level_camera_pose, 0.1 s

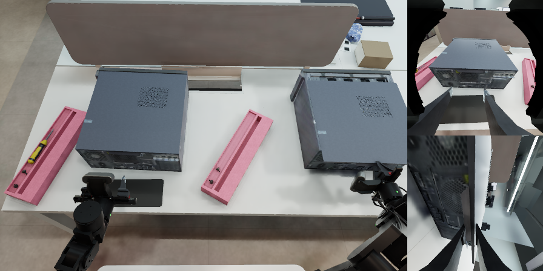R 583 843 375, 7 26 96, 1 -96 26, 18. L -266 785 302, 4 33 94, 100 0 -4, 59. Camera 999, 1 86 50, 100 -1 0
R646711344507526596501404526018 L434696326504533594600500496059

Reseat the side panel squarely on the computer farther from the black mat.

R644711343502526596500404526000
